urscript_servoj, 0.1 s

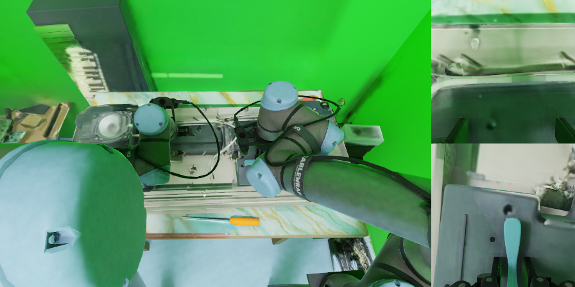R joints -51 -95 -125 -51 89 -58, 419 -141 62, -1 0 -100, 99 12 0, 25. L joints -92 -109 -128 -6 90 0, 556 155 47, 47 -3 -88, -5 -100 0, 88. Camera 79 31 745, 52 -4 -85, -7 -100 0
servoj([-0.8871, -1.6644, -2.1876, -0.8878, 1.5598, -1.0113]) # right
rq_move(183) # right
servoj([-1.6089, -1.8985, -2.2367, -0.1105, 1.5782, 0.0070]) # left
rq_move(0) # left

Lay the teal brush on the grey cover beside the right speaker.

rq_move(124) # right
